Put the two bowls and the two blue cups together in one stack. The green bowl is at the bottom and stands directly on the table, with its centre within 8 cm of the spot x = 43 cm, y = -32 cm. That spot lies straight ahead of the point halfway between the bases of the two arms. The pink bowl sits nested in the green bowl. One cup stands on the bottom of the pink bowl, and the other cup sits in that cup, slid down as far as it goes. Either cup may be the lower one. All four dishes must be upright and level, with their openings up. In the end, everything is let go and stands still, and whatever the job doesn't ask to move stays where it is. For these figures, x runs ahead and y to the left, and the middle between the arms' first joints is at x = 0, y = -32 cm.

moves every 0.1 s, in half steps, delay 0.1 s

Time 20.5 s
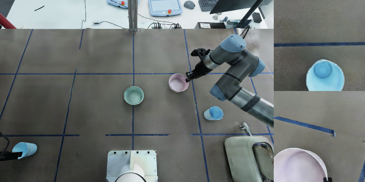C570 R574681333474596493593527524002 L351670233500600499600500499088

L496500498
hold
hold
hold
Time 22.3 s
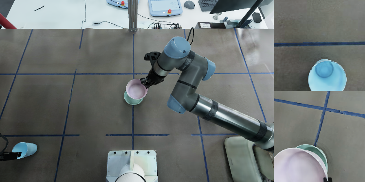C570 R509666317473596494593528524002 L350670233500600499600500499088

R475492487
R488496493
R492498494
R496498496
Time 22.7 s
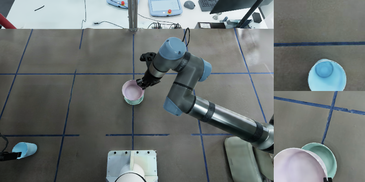C570 R506665315473596494593528524002 L350670233500600499600500499088

hold
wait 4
R502514502 L502506506
R502526504 L507510512
R504536504 L509514518
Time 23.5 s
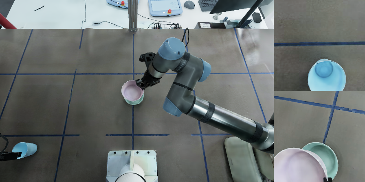C570 R505665314472596494593528524002 L350670233501600499600499499088

R504536504 L505514516
R506540504 L505518516
R506544504 L503522514
R506546504 L503524514
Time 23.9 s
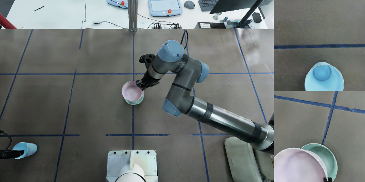C570 R505668315472596494593528524002 L351672235501600499600499499088

R504550502 L500528510
R504552502 L500530506
R504552500 L498532504
R504554500 L498534502
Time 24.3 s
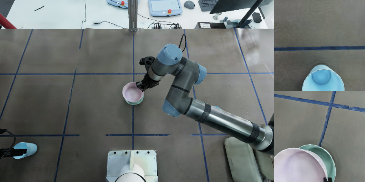C570 R505674315472596494593528524002 L352675236501600499600499499088

R502554500 L496534502
R502554500 L496534500
R502552500 L496534500
R502542500 L498526500
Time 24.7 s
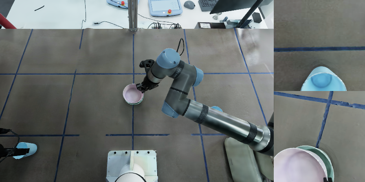C570 R505680315472596494593528524002 L352679236501600499600499499088

R502532500 L498522500
R500524500 L498518500
R500516500500500500518 L498512500502500502460
R500510500500500500518 L498508500502500502460
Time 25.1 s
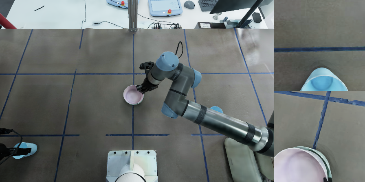C570 R506684315473596493593528524002 L352682236501600499600499499088

R500506500500500500518 L498506500502500502460
R500504500500500500518 L498504500
R500502500500500500512 L498502500500500500460
L498502500500500500460
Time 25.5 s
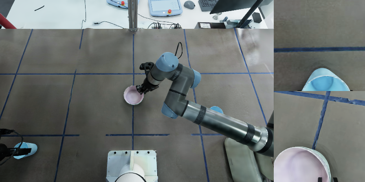C570 R506685315472596494593528524020 L352682236500600500600500499076

L498502502500500500460
L498502500500500500460
hold
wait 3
R500488500500500500540 L498492500
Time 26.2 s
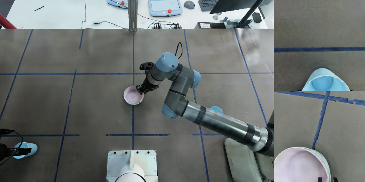C570 R506685315473596494593528524020 L352682236500600500600500499076

R500476500500500500540 L498482500
R500464500500500500540 L498472500
R500454502500500500540 L498464500
R502450504502500500540 L498460502
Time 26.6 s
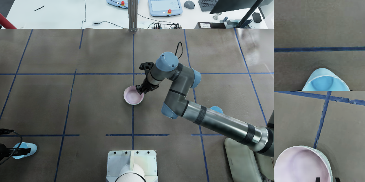C570 R505683315473596493593528524034 L352681236500600500600500499076

R502450504502500500540 L496460502
R504448504500500500532 L498458502
R504454504500500500527 L496462500
R504466502500500500524 L496472500
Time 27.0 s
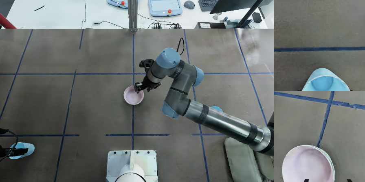C570 R505677315473596494593528524068 L352676236500600500600500499076

R504478502500500500514 L496482500
R504486502 L498490500
R504492502 L498494500
R504496502 L498496500
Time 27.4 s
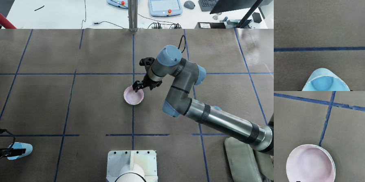C570 R505674315472596494593528524087 L352674236500600500600500499076

R504498502
R504498502
hold
hold
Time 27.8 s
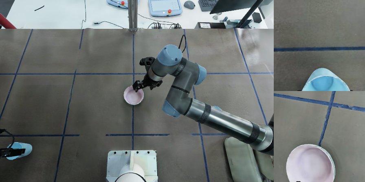C570 R506674315473596494593528524087 L351673236500600500600500499076

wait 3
R510504500500502498500
R544512494500504496500
R596522487502508492500
R655532477502510490500
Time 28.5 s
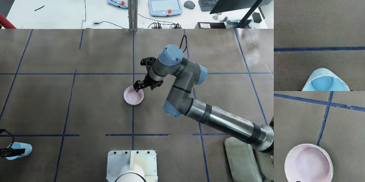C570 R508674315473596494593528524087 L351673236500600500600500499076

R715534464501514486500
R766530449501518482500
R716520456501514484500
R742508442501516482500
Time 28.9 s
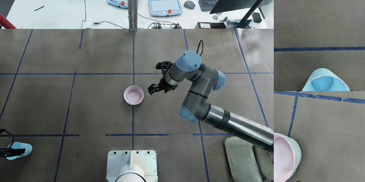C570 R531678311478597495596522519087 L351673236500600500600500499076

R757494430503518480500
R707492440501516484500
R727476427503518482500
R734460415503518482500
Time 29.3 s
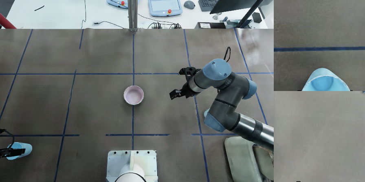C570 R559679304485599497598515512087 L351673236500600500600500499076

R685464431501514486500
R690450421501514484500
R682440417501514484500
R676434416501516484500
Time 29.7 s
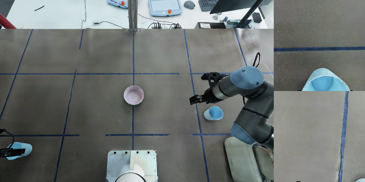C570 R584674295492600499599508506087 L351673236500600500600500499076

R656434422501514484500
R619446438501512488500
R576462458502508492500
R543478476502504494500
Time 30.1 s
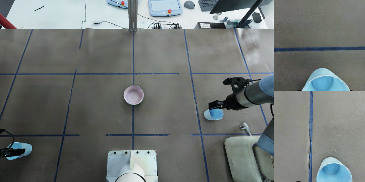C570 R603667286498600500600502500087 L351673236500600500600500499076

R521488487
R510494496
R504498498
hold
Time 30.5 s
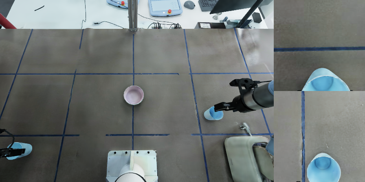C570 R607665284500600500600500499087 L351673236500600500600500499076

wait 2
L506502502
L520506505
L545514512
L575520520
L608522531500500502490
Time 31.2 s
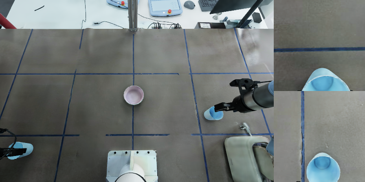C570 R607665283501600500600499499087 L353674237500600500600500499076

L634520546
L659510558
L678496574
L690476589
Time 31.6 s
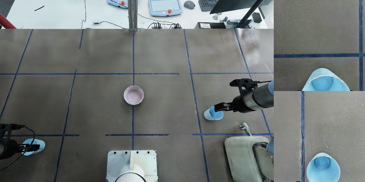C570 R607665283501600500600499499087 L368677241499600500600501499076

L697454601
L695430609
L688408611
L674388612
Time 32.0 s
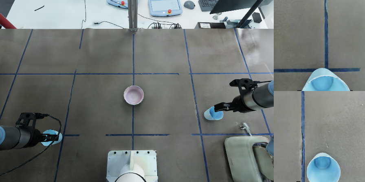C570 R607665283500600500600500499087 L391673252499600500600501499076

L657374607
L637368598
L616368585
L593378570500500498490
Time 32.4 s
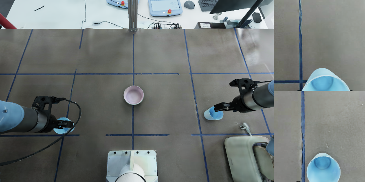C570 R607665283500600500600500499087 L410660265499600500600501499076

L573394555
L550420538
L531446525
L519468513
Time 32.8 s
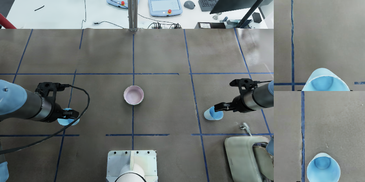C570 R607665283500600500600500499087 L420647272499600500600501499076

L510482508
L506490504
L502494502
hold
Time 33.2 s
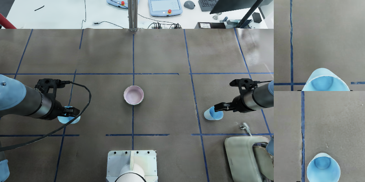C570 R607665283500600500600500499087 L422644274499600500600501499076

hold
hold
L508506506
L531524521
L566550545
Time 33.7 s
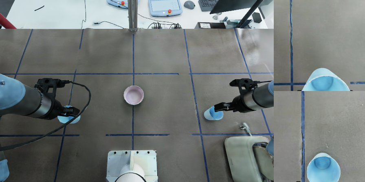C570 R607665283500600500600500499087 L422644274499600500600501499076

L610576573
L655594599
L696602619
L663580596
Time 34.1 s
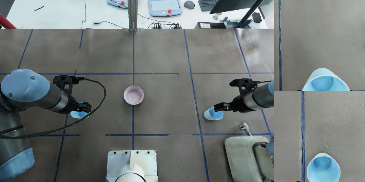C570 R607665283500600500600500499087 L433651281500600500600500499076

L683574605
L701562609
L724552617
L681536592
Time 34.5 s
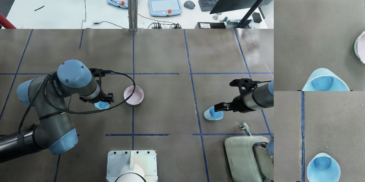C570 R607665283500600500600500499087 L456661294499600500600501499076

L682522589
L670510580
L658502571
L627498556
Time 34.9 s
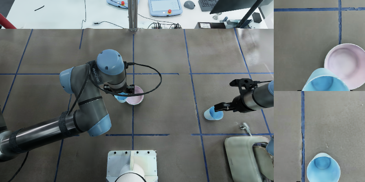C570 R607665283500600500600500499087 L478664306499600500600501499076

L588496538
L551498524
L527500513
L512502505
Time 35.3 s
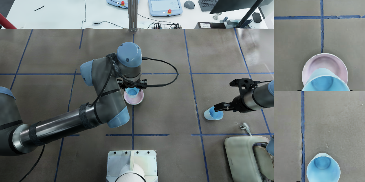C570 R607665283500600500600500499087 L491664311499600500600501499076

L506502504
hold
hold
hold
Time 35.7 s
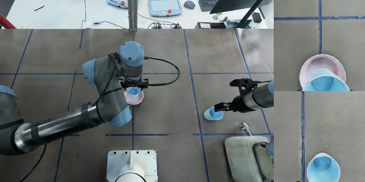C570 R607665283500600500600500499087 L492664312499600500600501499076

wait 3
R498512498 L500510496
R496524498 L500520492
R496524498 L500520492
R496534498 L498530492
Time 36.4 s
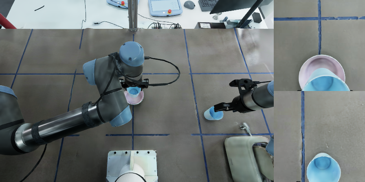C570 R607666283501600500600499499087 L492664312500600500600500499076

R494538498 L498534494
R492542498 L498538496
R492546498 L498542496
R492546498 L498542496
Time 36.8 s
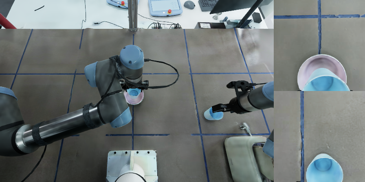C570 R607670283501600500600499499087 L492668311500600500600500499076

R492548498 L498544496
R494550500 L498544496
R496550500 L498544498
R498550500 L498544498
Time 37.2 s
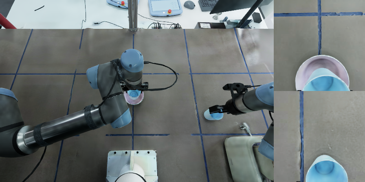C570 R606675283501600500600499499087 L492673311500600500600500499076

R498546500 L498540498
R498536500 L498534498
R498528500 L498528496
R498518500500500502460 L498520496500500500514
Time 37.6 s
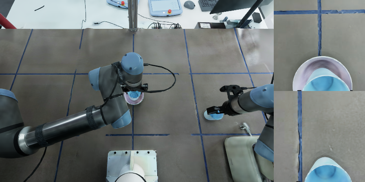C570 R606681283501600500600499499087 L492677311500600500600500499076

R498512500500500502460 L498514496500500500512
R498506500500500502460 L498508496500500500512
R498504500 L496506498500500500512
R498502500500500500460 L496504498500500500512
